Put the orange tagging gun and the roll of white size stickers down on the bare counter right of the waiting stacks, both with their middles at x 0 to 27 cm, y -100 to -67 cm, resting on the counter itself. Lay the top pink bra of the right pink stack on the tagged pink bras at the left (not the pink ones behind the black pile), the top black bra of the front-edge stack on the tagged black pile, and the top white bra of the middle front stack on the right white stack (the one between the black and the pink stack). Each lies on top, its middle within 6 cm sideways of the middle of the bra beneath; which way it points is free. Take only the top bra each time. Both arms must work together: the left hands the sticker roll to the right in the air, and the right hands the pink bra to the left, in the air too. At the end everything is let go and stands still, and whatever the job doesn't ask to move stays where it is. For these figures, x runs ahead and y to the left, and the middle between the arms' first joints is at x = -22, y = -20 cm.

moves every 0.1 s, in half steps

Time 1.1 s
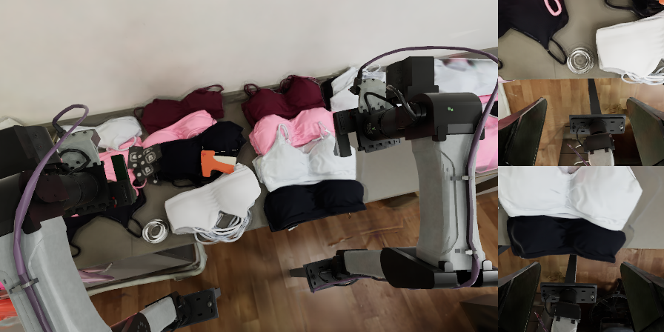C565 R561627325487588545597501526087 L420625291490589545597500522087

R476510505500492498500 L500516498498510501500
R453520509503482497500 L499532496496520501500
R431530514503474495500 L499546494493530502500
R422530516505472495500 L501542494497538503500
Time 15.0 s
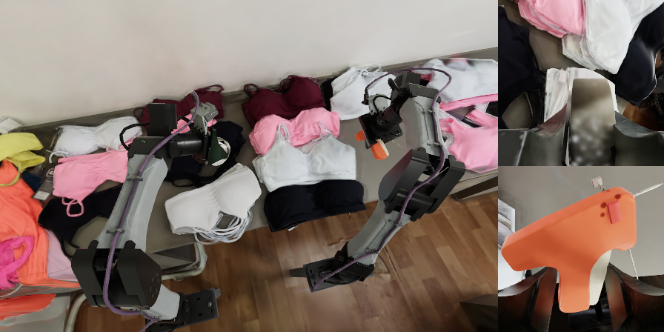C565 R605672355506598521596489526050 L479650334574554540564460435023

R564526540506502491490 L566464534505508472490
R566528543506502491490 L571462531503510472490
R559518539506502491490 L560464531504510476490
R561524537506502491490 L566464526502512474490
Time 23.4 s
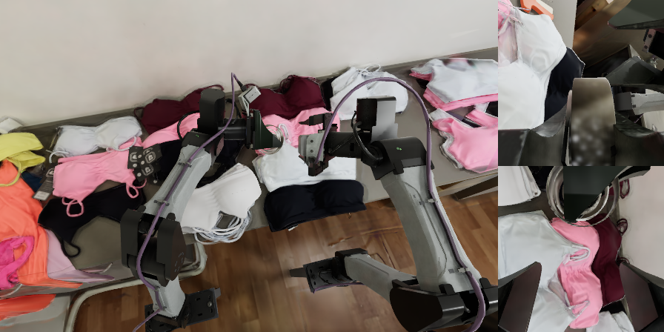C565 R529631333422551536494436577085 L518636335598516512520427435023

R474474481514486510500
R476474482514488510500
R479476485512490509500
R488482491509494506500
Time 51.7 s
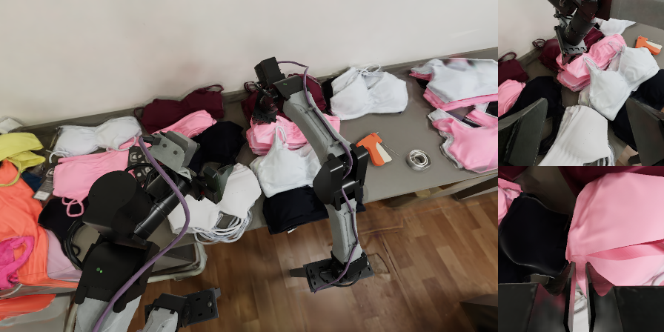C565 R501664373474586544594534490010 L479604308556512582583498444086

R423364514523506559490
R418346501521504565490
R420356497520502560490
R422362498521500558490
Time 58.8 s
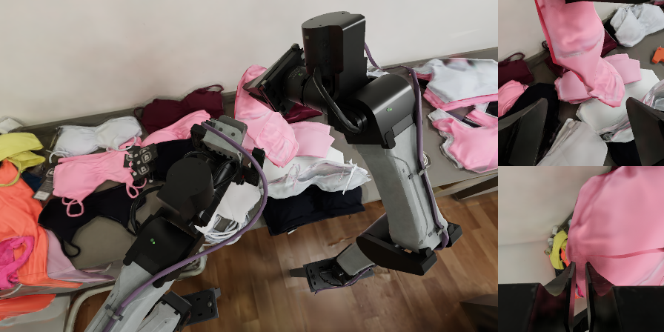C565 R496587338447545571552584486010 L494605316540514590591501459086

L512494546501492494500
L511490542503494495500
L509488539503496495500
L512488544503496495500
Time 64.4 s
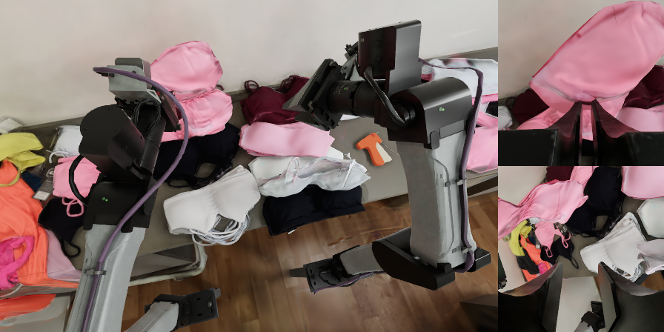C565 R520599332451562561571569486038 L453591339506501600600495495009

R570506515517498481500 L402568532472470495492
R574506516519498482500 L398576539473468493492
R576506516519498480500 L394584540471468491492
R574506516519498480500 L392584538471468491492
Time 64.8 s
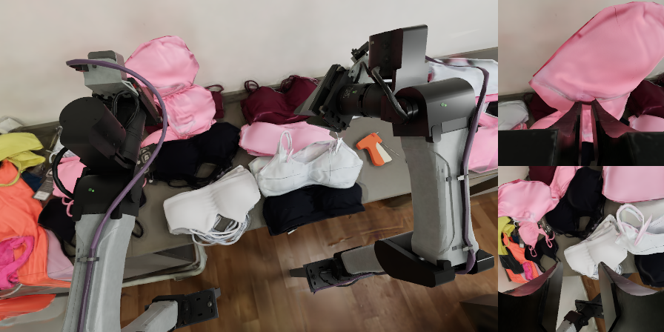C565 R527604334454566559576564489038 L439593343494503600600493506009

R574504518519498480500 L390574537476468490492
R562498515518500484500 L415566527478472491492
R565500513517498481500 L417572521480476489492
R571506513517498479500 L409576517482476488492
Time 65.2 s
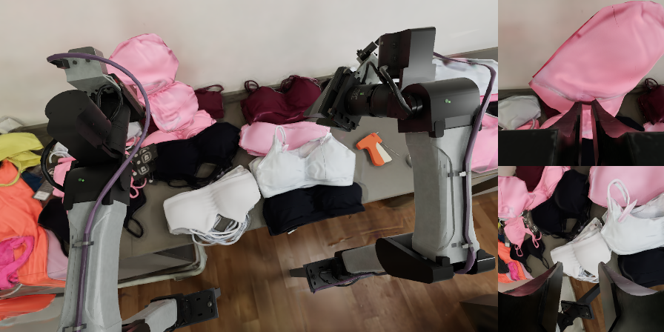C565 R534608335456568558581559493038 L428595346486504599599491514009

R579512515515498479500 L395580516483474486492
R585520514516498477505 L392598511482474481492
R586518510516496475505 L400616507480480479492
R578512508518496478500 L417620505480484479492
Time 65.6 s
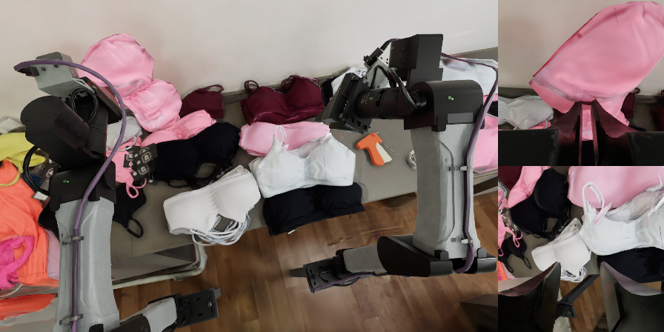C565 R543614337460572556585552495043 L414597346478502598597487522009

R583512506520494476500 L418624497481486475492
R590516501520492476500 L422622492486490474492
R575506504521494480500 L438608493485490476492
R573504503521494480500 L435606487487492476492
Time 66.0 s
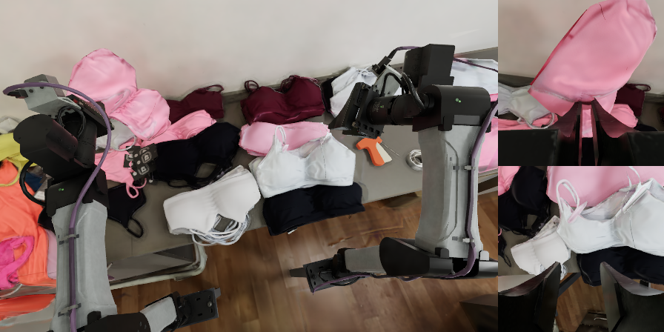C565 R552620336463575555589546497043 L405606344476504597595481525009

R571506503524492479500 L434600482492492475492
R569502502523494481500 L438600483490492475492
R575502504523496481500 L427606476488490472492
R573502503525494481500 L429602477491492471492
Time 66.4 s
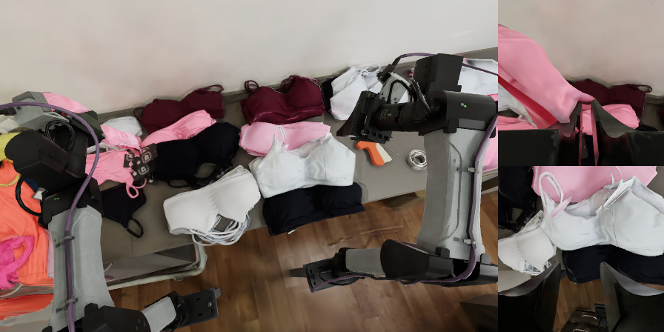C565 R559625334463576553591541503043 L397612341476502597593473523009

R569502502523496481500 L433606480490492473492
R570502500523494481500 L429616479489492471492
R570502500525494481500 L426622482489494469492
R568502498523494483500 L428624483488494466492
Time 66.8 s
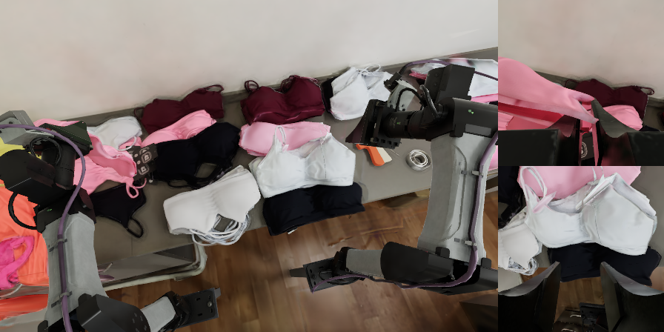C565 R566629332464577553592538507043 L388618337476500597591466522009

R567502495523494483500 L423628479486492464492
R565500493523494483500 L426628476488494462492
R562502492521494482500 L428624475488492464492
R564502491521494482500 L424630474487492462492
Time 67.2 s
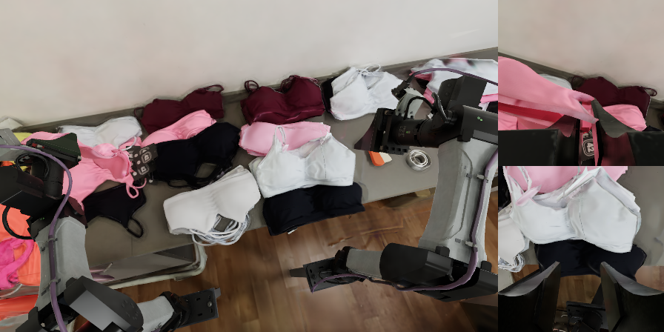C565 R573632330464576554593535511043 L378625333476499597588458521009

R564504489521494482500 L424632474487492460492
R562504488520496484500 L428628475489492460492
R561506486518494484505 L427634470487492460492
R561506484519492482505 L425634468487492458492
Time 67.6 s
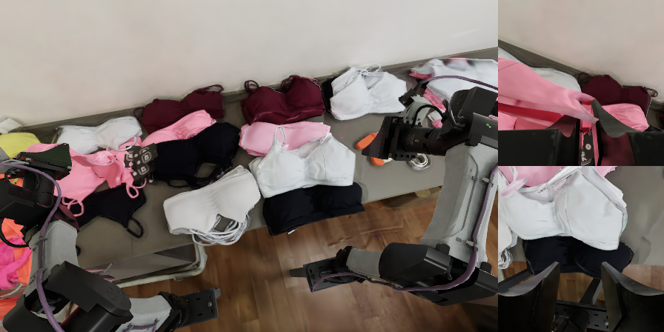C565 R579636327464576555593533516046 L369633330477499597584450519009

R557504485518494484500 L431626471487492460492
R560508481516494483500 L425628468488490462492
R563512478516492483500 L420624466488488464492
R555508478514494485500 L425610470489486469492
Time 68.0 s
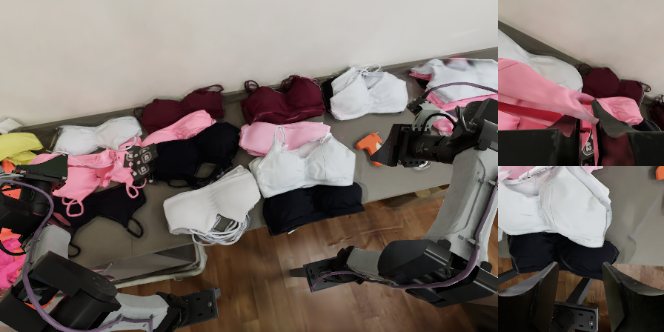C565 R586639325465575556594529520047 L363641326482500598579440514009

R556518474510494486500 L413614467487482468492
R558528473507492487500 L403626466485478468492
R549526475505494489500 L412622471483476469492
R542520481504496491500 L422624473480474471492
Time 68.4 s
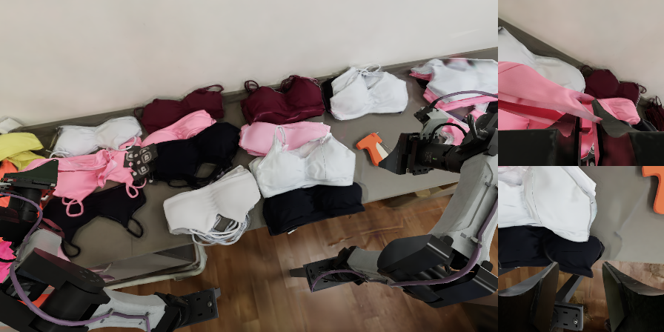C565 R592642322466574557594525524047 L356644323484497599576436511010

R537540482497496495500 L424632474479476468491
R532536485 L429628479478476470491
R530530487 L433628480476474470491
R537540484495500497500 L426640474477474468491
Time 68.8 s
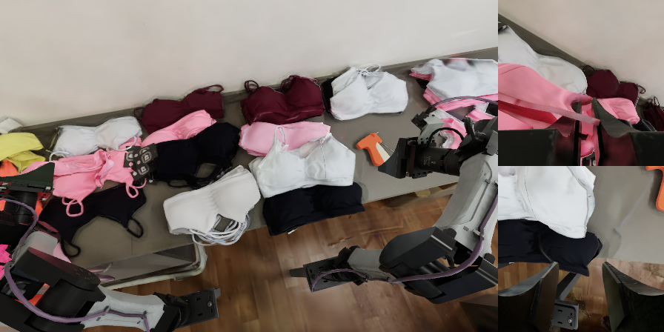C565 R593646321463575555593526527047 L353645322485497599575434509010

R535530484 L433636478476474470491
R532528485 L435634478476474470491
R534530488497502497500 L438638477475474467490
R530522487 L445632483476476470490
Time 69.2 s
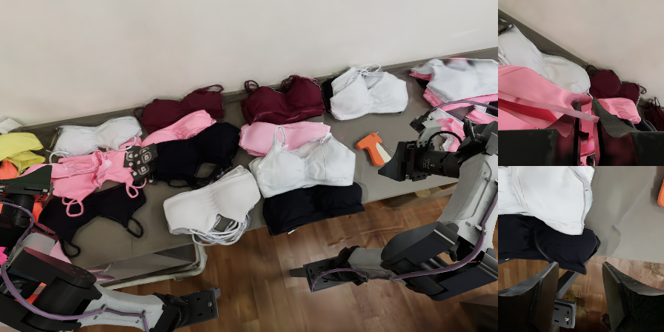C565 R595650320462576552592527528047 L350647321485497599574433510010

R530546487490504500500 L429644477477474466490
R527538490490504500500 L434642476477474466490
R527530490493504496500 L439638479477474468490
R529538491491504496500 L438640477477474466490
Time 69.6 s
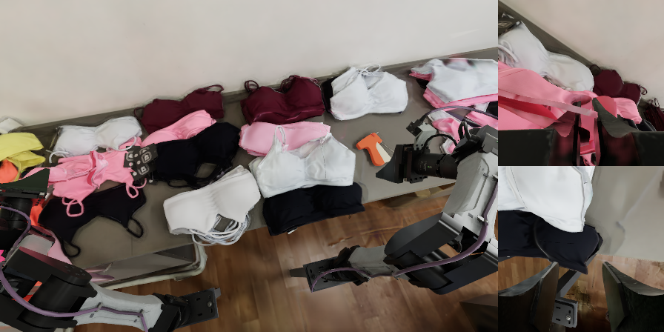C565 R595654320459577549591532527047 L347650320484498599571431510011

R529532491493504494500 L443632482476476470490
R531546491489504495500 L434640476477476468490
R533534491491504494500 L440638477477474468490
R531526491494506492500 L445632479477474468490
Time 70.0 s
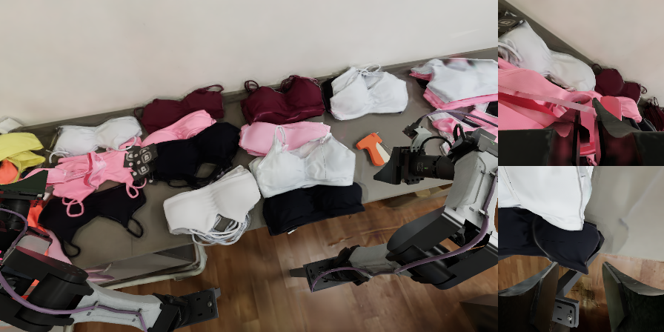C565 R595659320456578545590536525047 L344652319485499599570429510011

R531524491496504491500 L447630479477472468490
R529532491494504492500 L442634478477474468490
R529530491494504492500 L442634478477474468490
R529524491494504492500 L444634476477472468490
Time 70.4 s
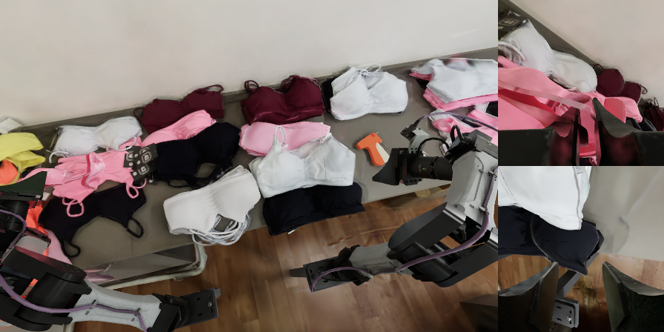C565 R595661319456578544590537524047 L343653318485499599569429510012

R529526491494504492500 L444636474477472466490
R527530490491504494500 L444636476477474466490
R527530490491504494500 L447634479477474466490
R527530490491504494500 L449632480479476466490
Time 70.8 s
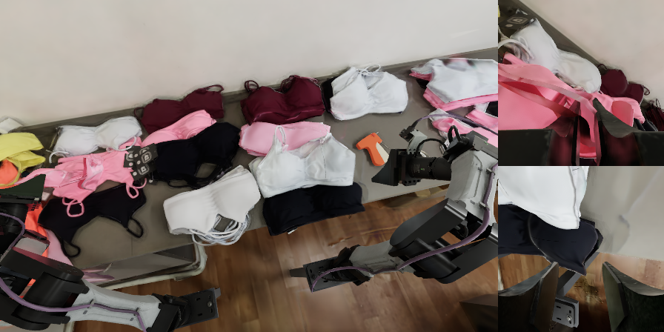C565 R596663319455579542589539523047 L340656317484500599568428511012

R525528492491504494500 L449628480479476466490
R523530491491504494500 L447630479479476466490
R523532491491504496500 L448630477479476466490
R521532489491504496500 L450632478480476464490
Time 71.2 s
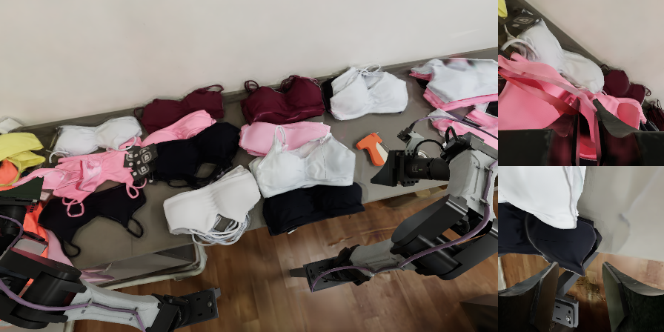C565 R596666319454580540589540522047 L338657316484500599568427511012

R523528491491504494500 L455628481480476464490
R521522491494504492500 L459622482479476466490
R523516491496504493500 L464620485479476466490
R521514491496504493500 L464620485479478466540
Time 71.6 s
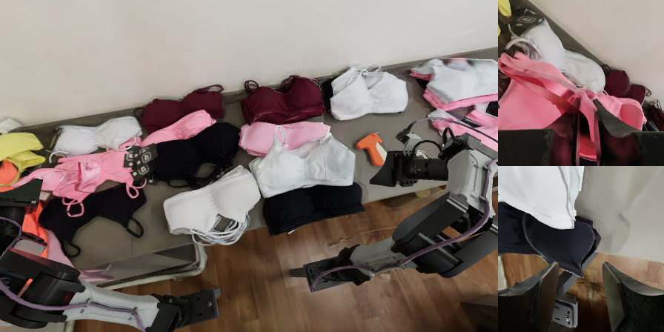C565 R596668319454580539589541522047 L337658316483500599567427511015

R521514491496504493500 L464620485479478466540
R521512489496504493500 L468620486479478466540
R519512490495504495500 L473612485480480464511
R516508494497504497500 L475610484480480462508
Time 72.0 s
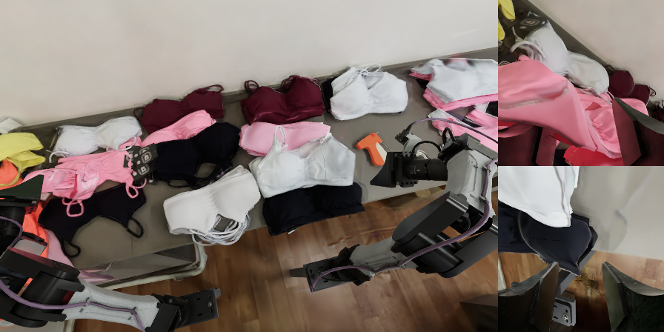C565 R597669319455581537589539522047 L336659316483500599569429512056

R509504496 L475610484481478460500
R507502496 L475610484481478460500
R505500497 L475610484481478460500
L475610484481478460500
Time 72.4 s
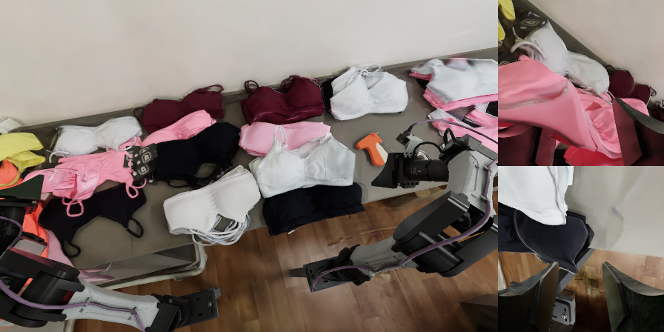C565 R598669318457582537590539520047 L336659316483500599569429512057

L475610484481478460500
L475610484481478460500
L475610484481478460500
L475610484481478460500
L475610484481478460500
L475610484481478460500
L475610484481478460500
L478608472472478460500
L483606459467478459500
L486604445461478458500
